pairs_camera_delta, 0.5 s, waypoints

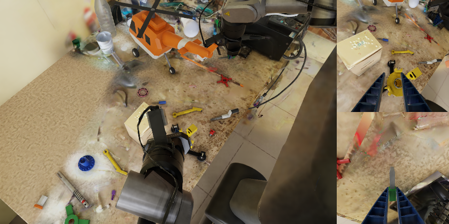R 277 -254 933, 17 39 91, -20 -89 42, 14. L 7 64 617, 8 -35 94, 95 -26 -17, 30. Camera 733, 0 -48 -88

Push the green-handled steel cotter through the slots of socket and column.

R: position x=+33 y=+34 z=-83 rotation rx=-20.9 ry=-19.6 rz=+17.7 grip=-14 | L: position x=+0 y=+0 z=+0 grip=-1
